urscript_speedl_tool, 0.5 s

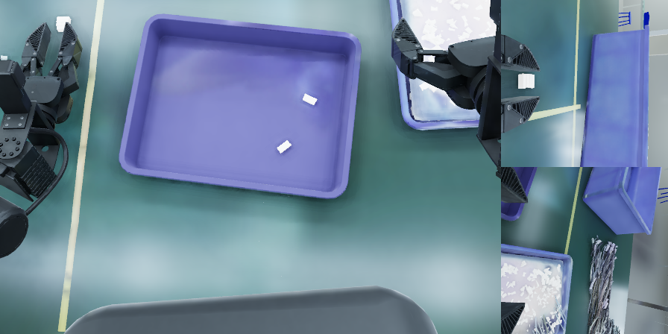R 203 638 338, -12 58 81, 99 -1 16, 108. L -350 818 416, 1 28 96, 100 -2 0, 33. Camera 853, -5 97 23, 100 5 0

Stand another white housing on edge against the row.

speedl(in_tool([0.000, 0.000, 0.000, 0.00, 0.00, 0.00]), a=5) # right
rq_move(0) # right
speedl(in_tool([0.067, 0.182, -0.137, 0.07, -0.74, -0.37]), a=5) # left
rq_move(174) # left
